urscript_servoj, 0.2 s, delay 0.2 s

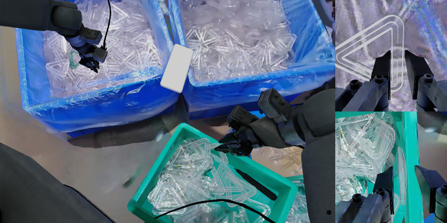R joints -102 -45 52 93 69 -5 -74, 396 -214 512, -25 44 -86, 97 11 -22, 25. L joints 135 37 -63 -86 -52 26 38, 459 360 247, 4 -9 -100, -94 -35 0, 16. Camera 159 -218 1208, 31 23 -92, 59 -80 0
servoj([-1.7820, -0.7939, 0.9080, 1.6174, 1.2029, -0.0790, -1.2832]) # right
rq_move(191) # right
servoj([2.3626, 0.6508, -1.0939, -1.5057, -0.9050, 0.4504, 0.6549]) # left
rq_move(216) # left

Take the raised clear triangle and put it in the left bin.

servoj([-1.7768, -0.8084, 0.8925, 1.6220, 1.2117, -0.0698, -1.2776]) # right
rq_move(255) # right
servoj([2.3445, 0.6663, -1.0496, -1.5099, -0.9358, 0.4203, 0.6276]) # left
rq_move(179) # left
